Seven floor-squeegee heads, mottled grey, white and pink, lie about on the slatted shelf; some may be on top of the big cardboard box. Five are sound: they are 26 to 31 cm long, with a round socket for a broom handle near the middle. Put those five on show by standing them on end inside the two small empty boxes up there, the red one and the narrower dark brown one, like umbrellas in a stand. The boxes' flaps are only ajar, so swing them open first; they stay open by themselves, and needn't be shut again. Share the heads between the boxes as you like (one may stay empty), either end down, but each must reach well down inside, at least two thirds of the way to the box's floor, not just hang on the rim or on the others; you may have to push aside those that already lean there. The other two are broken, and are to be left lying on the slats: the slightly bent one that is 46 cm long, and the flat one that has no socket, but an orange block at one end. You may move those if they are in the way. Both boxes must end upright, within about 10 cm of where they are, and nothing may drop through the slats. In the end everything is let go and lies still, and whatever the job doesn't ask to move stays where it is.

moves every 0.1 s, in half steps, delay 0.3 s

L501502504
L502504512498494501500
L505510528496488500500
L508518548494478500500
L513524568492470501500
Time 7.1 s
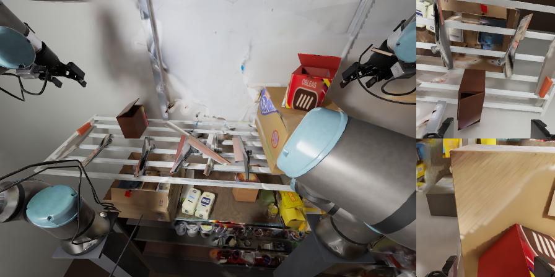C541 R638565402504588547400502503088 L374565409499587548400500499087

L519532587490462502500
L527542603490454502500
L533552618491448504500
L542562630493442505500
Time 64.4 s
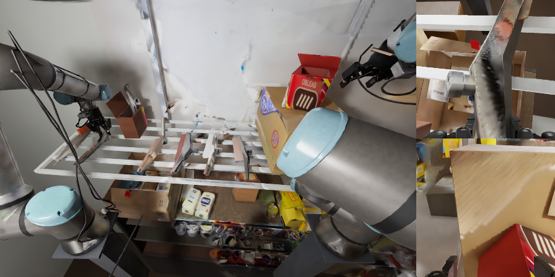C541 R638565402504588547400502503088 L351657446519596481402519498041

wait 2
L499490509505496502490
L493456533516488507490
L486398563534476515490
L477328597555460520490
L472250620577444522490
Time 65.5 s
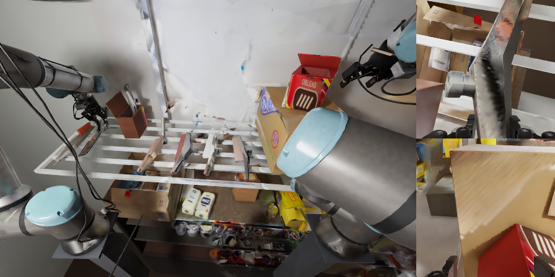C541 R638565402504588547400502503088 L348638457513599504402513486041

L487288539558460501490
L486218529577450494490
L489282515560462494490
L489220498574454486490
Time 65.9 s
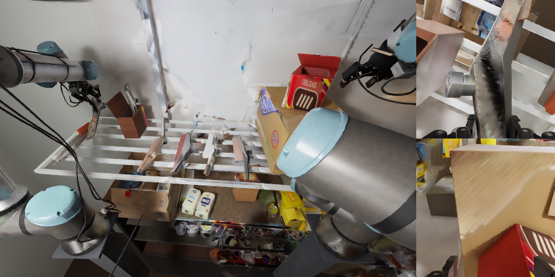C541 R638565402504588547400502503088 L346609467504594534406516470041

L493286492558466488490
L492238473570460481490
L493222453574460476490
L496276457560468479490
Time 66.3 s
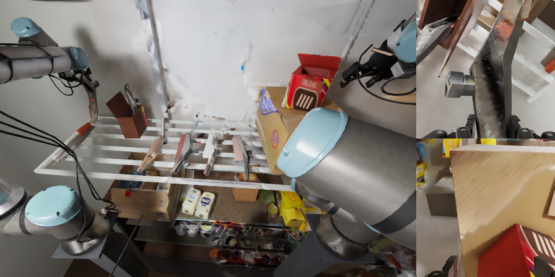C541 R638565402504588547400502503088 L344579470498580560413528459041

L496288446558472478490
L498338451545480483490
L499388464530486488490
L500430477519492493490
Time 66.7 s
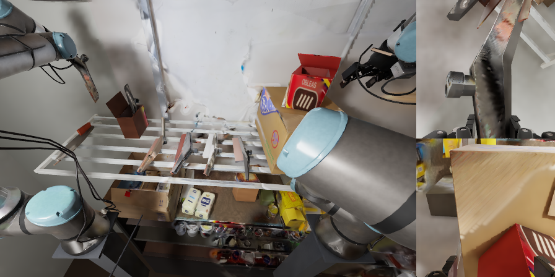C541 R638565402504588547400502503088 L343548466492561579423547456041

L499464487509496496490
L500482494
L501492497
L499496498
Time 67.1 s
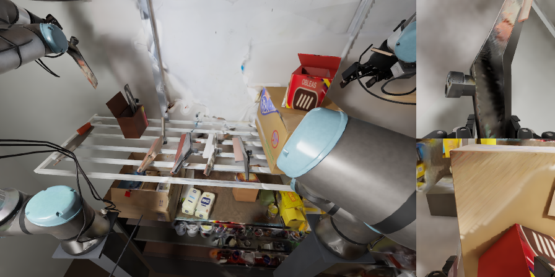C541 R638565402504588547400502503088 L343532461490549587429558459041

hold
hold
L507506506501500502490
L523524521503502507490
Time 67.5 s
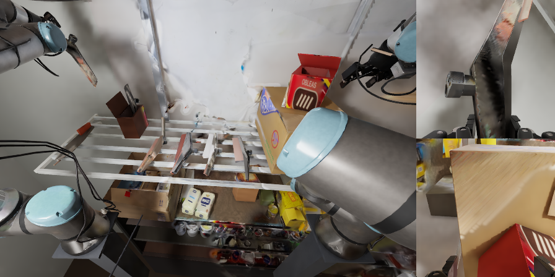C541 R638565402504588547400502503088 L343531461490548587430558460041

L550550541505506518490
L583580558508510527490
L615608569512512536490
L642626567515514544490
L661636556518514547490
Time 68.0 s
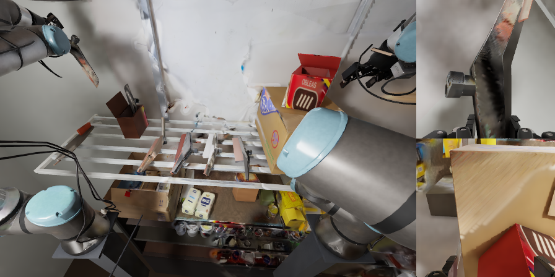C541 R638565402504588547400502503088 L347534464489546588427556462041

L668638536518514547490
L665632511519514544490
L649620492517512538490
L625600479515508533490
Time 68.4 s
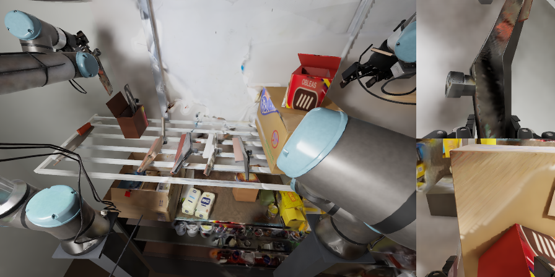C541 R638565402504588547400502503088 L361546471487538591417546469041

L592576477511506524490
L559550481508504516490
L534532489504502509490
L517518493
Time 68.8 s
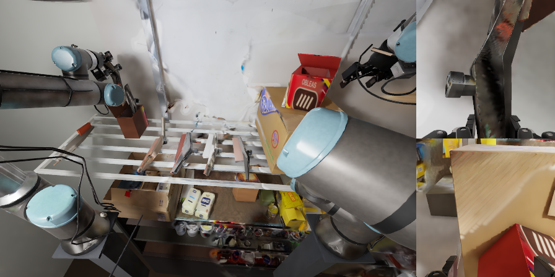C541 R638565402504588547400502503088 L381561471486528595408533477041

L507512497
L504508499
L502508499
L500506500
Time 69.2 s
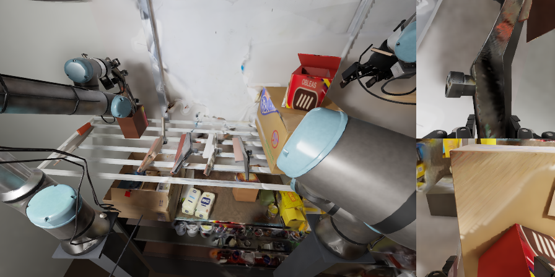C541 R638565402504588547400502503088 L385564470486526596407530478041

L500504500
hold
hold
hold
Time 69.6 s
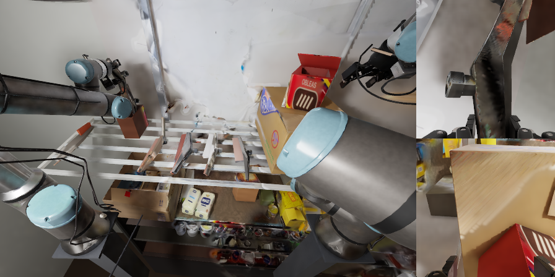C541 R638565402504588547400502503088 L385565470486526596407529478041

hold
L503512501497498503490
L505522502496498506490
L508534503493496509490
L510542505490496513490
L510540503490496513490
L507542502493496509490
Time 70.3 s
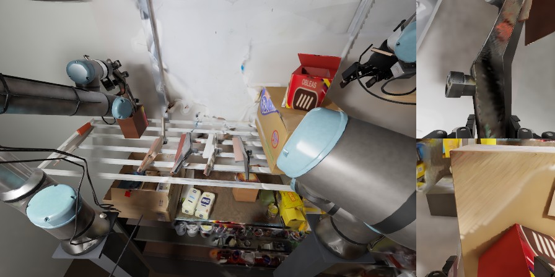C541 R638565402504588547400502503088 L386567470485527595407527477041

L504544500496498506490
L502546499
L502548499
L499548498
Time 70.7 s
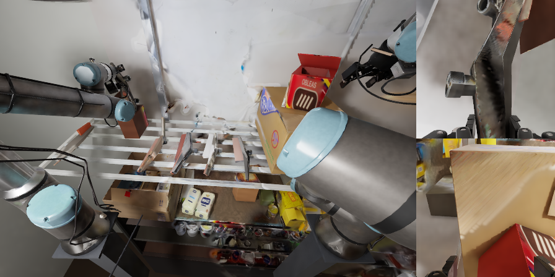C541 R638565402504588547400502503088 L387571470482530594406523475041

L499548498
L499548498
L499548498
L499538498
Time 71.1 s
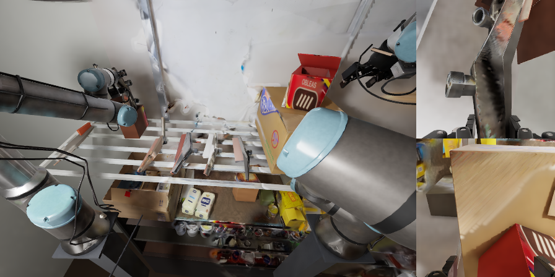C541 R638565402504588547400502503088 L387578470481530594406521474041

L499538498
L501538497
L501542497
L501546497
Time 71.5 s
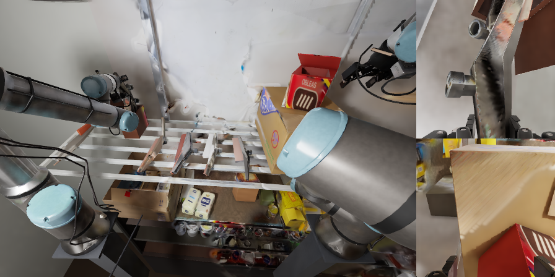C541 R638565402504588547400502503088 L387583470481530594406521474041

L499546498
L499548498
L499548498
L499548498
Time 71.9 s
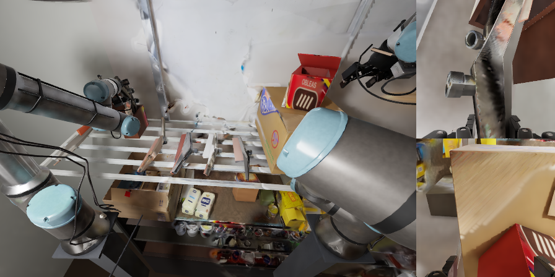C541 R638565402504588547400502503088 L387588470481530594406521474041

L500538500
L500536500
L501532502
L501532502
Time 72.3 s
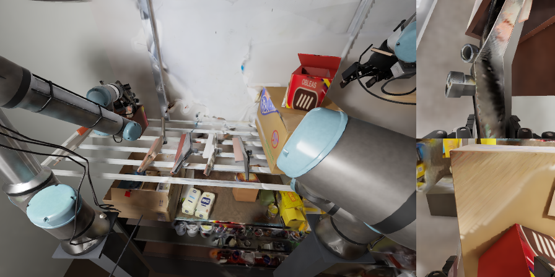C541 R638565402504588547400502503088 L387594470481530594406521474041

L501532502
L501530502
L499528503
L499524503
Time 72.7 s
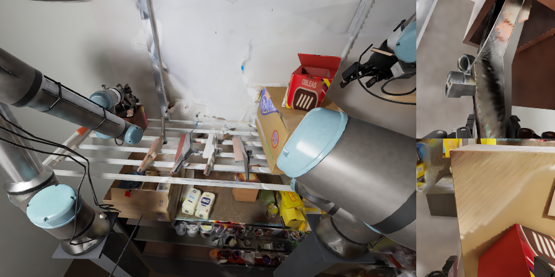C541 R638565402504588547400502503088 L387598470481530594406521474041

L499522503
L499520503
L499518503
L501516502
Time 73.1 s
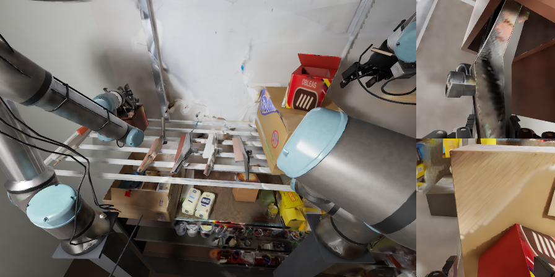C541 R638565402504588547400502503088 L387602470481530594406521474041

L501514502
L501514502
L501512502
L498510501
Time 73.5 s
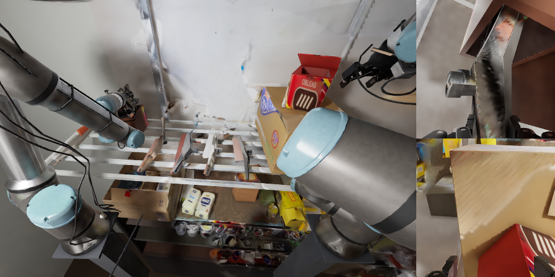C541 R638565402504588547400502503088 L387604470481530594406521474041

L498510501
L498508501
L498508501
L500508500
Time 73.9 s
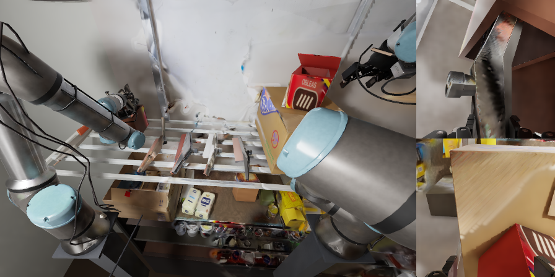C541 R638565402504588547400502503088 L387605470481530594406521474041

L500508500
L500508500
L500508500
L501508502
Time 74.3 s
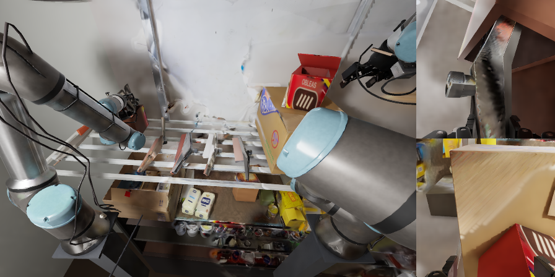C541 R638565402504588547400502503088 L387606471481530594406521474041

L501508502
L499506503
L498504501
hold
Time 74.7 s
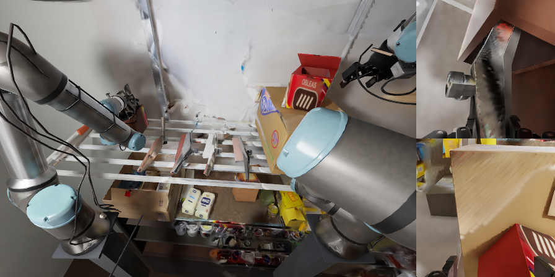C541 R638565402504588547400502503088 L387607471481530594406521474041

hold
hold
hold
L500500500500500500540
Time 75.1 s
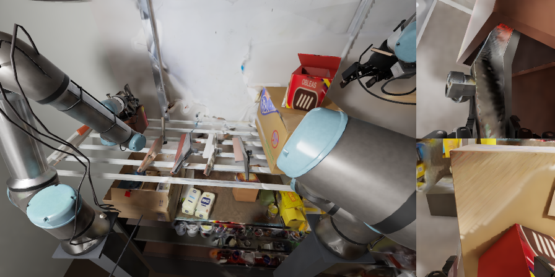C541 R638565402504588547400502503088 L387608471481530594406521474041

L500500500500500500540
L500500500500500500540
L500500500500500500540
L500500500500500500540
L500500500500500500526
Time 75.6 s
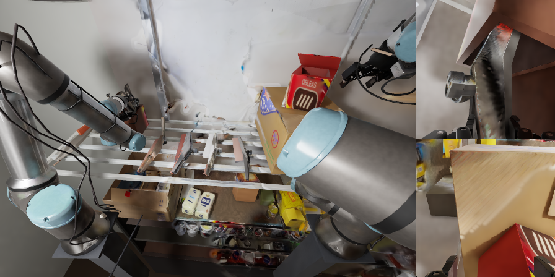C541 R638565402504588547400502503088 L387608471481530594406522474042

L503492490500500500511
L504486481500500500506
L506478472
L509472467
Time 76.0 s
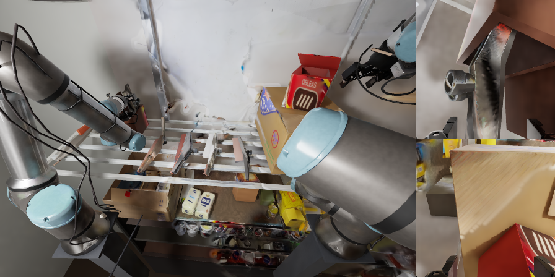C541 R638565402504588547400502503088 L387608471481530594406522474083

L509470462
L509472462
L508468465
L508466465
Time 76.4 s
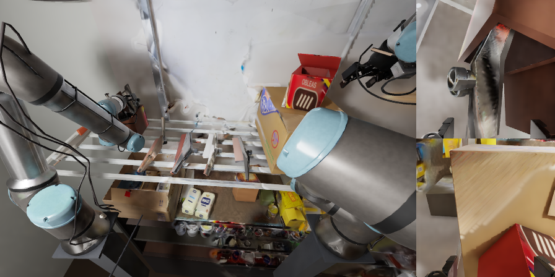C541 R638565402504588547400502503088 L387606468481530594406521474087

L509464467
L507462467
L507462467
L507464469
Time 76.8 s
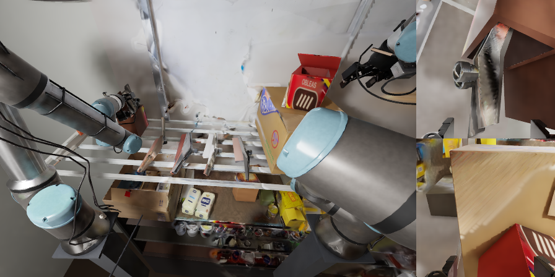C541 R638565402504588547400502503088 L388602464481530594406521474087

L506472476
L504482483
L503488490
L502494495
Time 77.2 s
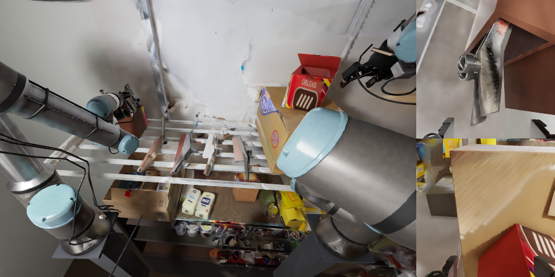C541 R638565402504588547400502503088 L389597459481530594406521474087

L501496497
hold
hold
hold
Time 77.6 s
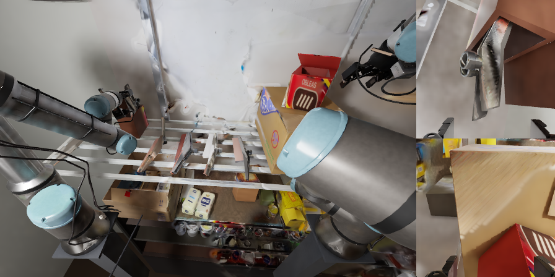C541 R638565402504588547400502503088 L389596458481530594406521474087

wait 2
R498500501
R495498504499504498500
R487496511497508497500
R479492519498514494500
R472486528499518492500
R462478536500524489500
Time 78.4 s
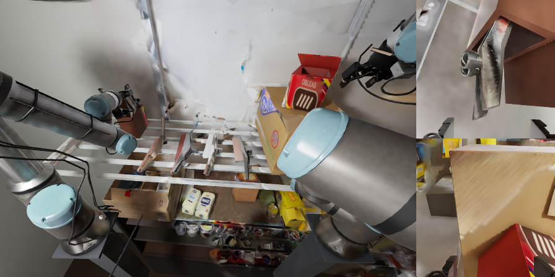C541 R637565402504588547400503504088 L389596458481530594406522474087

R451470545506528487500
R441462553512532487500
R428454558519534488500
R419446562526536490500
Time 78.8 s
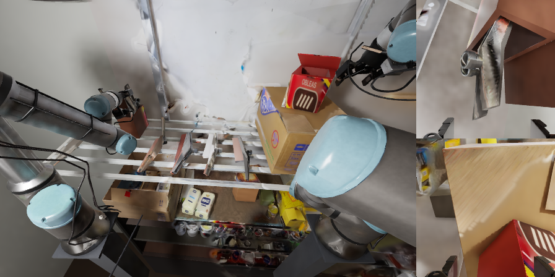C541 R634564405511588546401506512088 L389596458481530594406522474087

R410438561532536494500
R405436558535534497500
R404436552537530501500
R409440542536526503500
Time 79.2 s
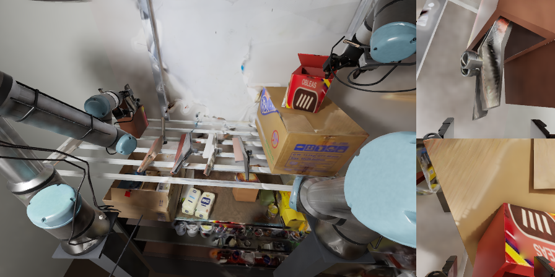C541 R625558412523584550404510527088 L389596458481530594406522474087

R421448533532520505500
R438460524526516505500
R459474516517510504500
R476484509510506503500
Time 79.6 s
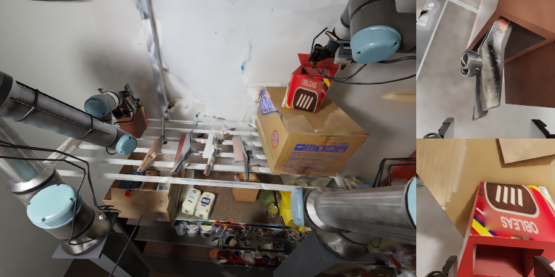C541 R615552417529577557408506538088 L389596458481530594406522474087

R487490505505502502500
R494494502
R498496501
hold
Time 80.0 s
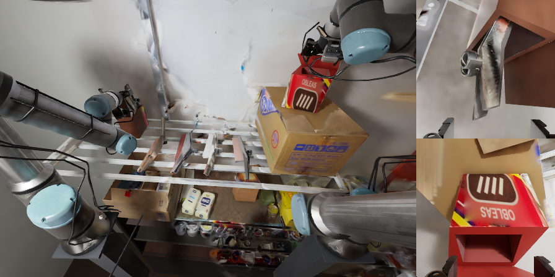C541 R609548420530572562410500543088 L389596458481530594406522474087

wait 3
R506504510
R510508520
R513514529
R516518537
R518522540
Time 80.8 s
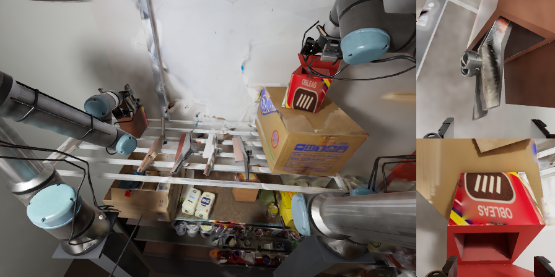C541 R609548420530572563410499543088 L389596458481530594406522474087

R518522542
R518524542
R517520538
R516508535
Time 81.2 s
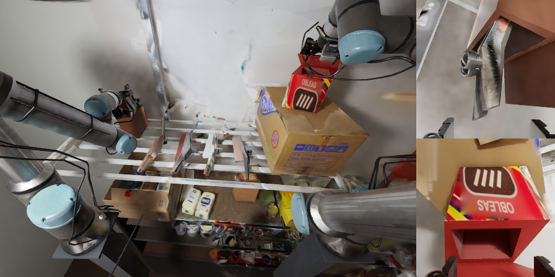C541 R611549425530572563410499543088 L389596458481530594406522474087

R515496533
R515484533
R515476533
R515472533
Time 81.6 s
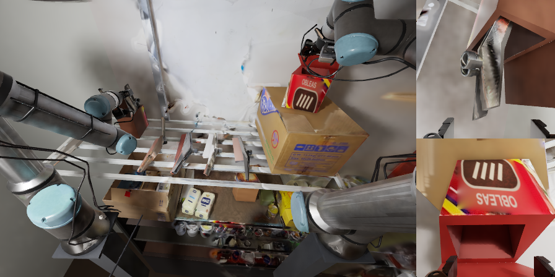C541 R613551429530572563410499543088 L389596458481530594406522474087

R517472532
R517470534
R516474530
R515478533
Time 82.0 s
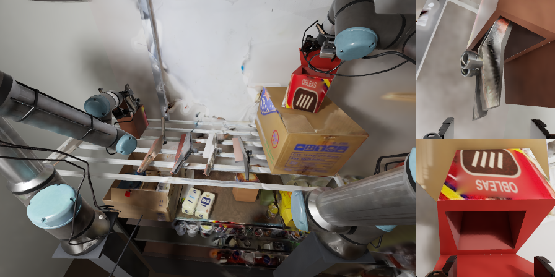C541 R615547433530572563410499543088 L389596458481530594406522474087

R516480535
R516482537
R519482538
R520482540
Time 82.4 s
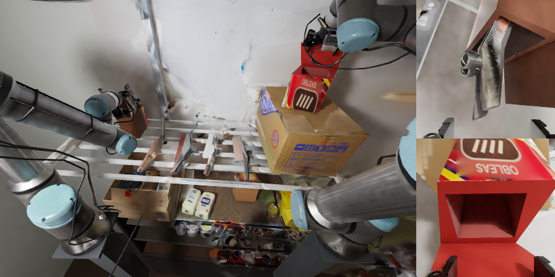C541 R617544436530572563410499543088 L389596458481530594406522474087

R520482540
R520484540
R516486537
R516492537
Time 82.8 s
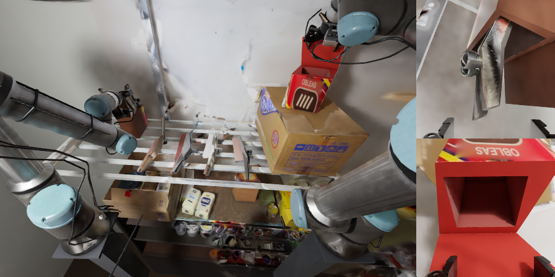C541 R619541441530572563410499543088 L389596458481530594406522474087

R517496538
R520500540
R520502541
R520502540
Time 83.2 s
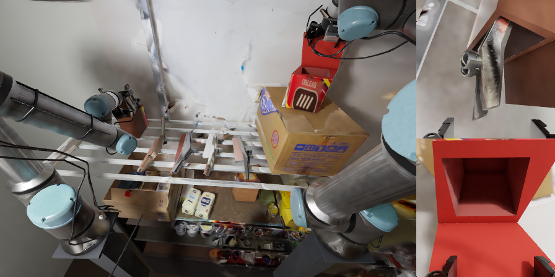C541 R621539446530572563410499543088 L389596458481530594406522474087

R519502538
R516502535
R514502531
R513502529
